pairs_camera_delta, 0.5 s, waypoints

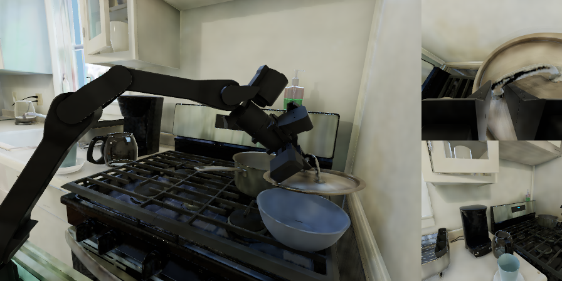R 213 50 461, 79 58 21, -21 57 -79, 14. Camera 319, 4 -98 -21

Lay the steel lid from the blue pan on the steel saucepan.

position x=-1 y=-5 z=-2 rotation rx=+0.5 ry=+0.0 rz=-0.9 grip=-14
